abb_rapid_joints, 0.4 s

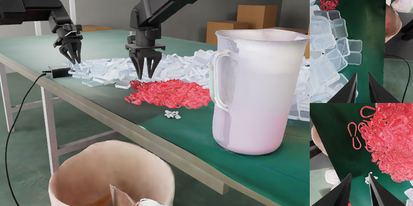R joints -83 14 114 -91 -83 -2 63, 402 4 102, 1 3 -100, 98 -20 0, 31. L joints 28 -57 -22 71 14 -88 -12, 366 390 87, 6 -55 -83, -100 -10 0, 20. Camera -161 -726 337, 60 73 -33, 77 -63 1
T_ROB_R: MoveAbsJ [-83.1,13.5,113.7,-90.6,-82.8,-1.5,63.1], vmax, fine, tool0;
T_ROB_R: g_MoveTo 30.9;
T_ROB_L: MoveAbsJ [27.8,-56.6,-22.4,70.6,14.4,-88.4,-11.6], vmax, fine, tool0;
T_ROB_L: g_MoveTo 19.5;

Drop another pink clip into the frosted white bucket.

T_ROB_R: MoveAbsJ [-79.6,7.5,114.6,-84.0,-81.6,-1.1,63.1], vmax, fine, tool0;
T_ROB_R: g_MoveTo 32.1;
T_ROB_L: g_MoveTo 19.4;
